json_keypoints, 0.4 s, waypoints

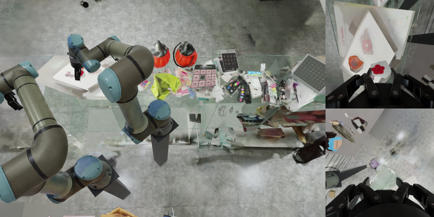R -475 -292 284, 0 0 -100, -100 8 0, 88. L -519 39 125, -15 -20 -97, 80 -60 1, 63. Camera 395 -108 1390, -30 27 -91, 66 75 0
{"right": {"points": [-474.5, -292.2, 403.9, -420.9, -296.4, 283.8, -528.2, -288.3, 283.9]}, "left": {"points": [-501.8, 63.2, 240.8, -486.3, 14.0, 124.8, -552.3, 64.1, 124.4]}}

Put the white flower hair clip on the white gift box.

{"right": {"points": [-474.4, -292.2, 403.8, -420.8, -296.5, 283.7, -528.1, -288.3, 283.8]}, "left": {"points": [-500.8, 61.2, 197.0, -501.8, 24.2, 80.8, -536.4, 50.2, 80.9]}}
